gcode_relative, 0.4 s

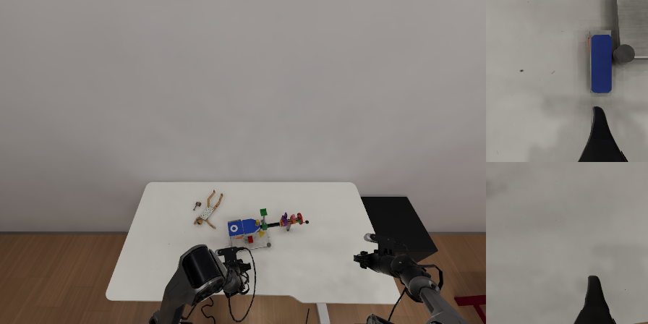R 220 -358 184, 41 0 -91, -16 -98 -7, 42. L 238 140 63, 52 8 -85, 17 -98 1, 38. Camera -49 76 1019, 67 2 -75, 1 -100 -2

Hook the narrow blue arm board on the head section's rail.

T1 G91 G1 X0.0 Y0.0 Z0.0 A0.0 B0.0 C0.0 S42.9
T2 G91 G1 X3.7 Y0.7 Z-6.2 A0.2 B0.0 C-0.4 S36.4
